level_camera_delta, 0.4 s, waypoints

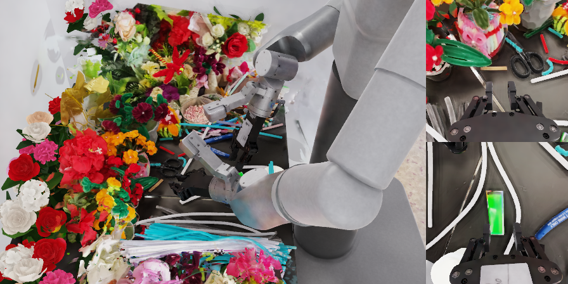R 64 845 762, -34 89 -30, -39 16 91, 30. L -79 842 689, -69 49 53, 60 0 80, 20. Camera 903, 0 72 70, 100 -1 0

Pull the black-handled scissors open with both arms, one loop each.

R492485508500505501499 L500500500500500500501
